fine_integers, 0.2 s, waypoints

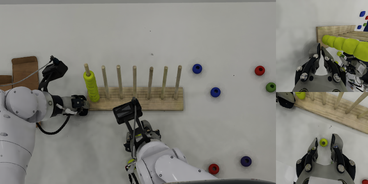R 448 21 35, 56 18 -81, 31 -95 0, 41. L 544 159 18, 21 -64 -74, -7 -77 64, 0. Camera 190 40 1052, 35 -3 -94, -8 -100 0
44753,2092,3468,-28653,-4594,-9343,4087,54427,15870,1807,24253,104,2884,0

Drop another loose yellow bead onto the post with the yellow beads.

44469,2303,2105,-28645,-4567,-9237,4166,54434,15884,1815,24245,107,2886,0
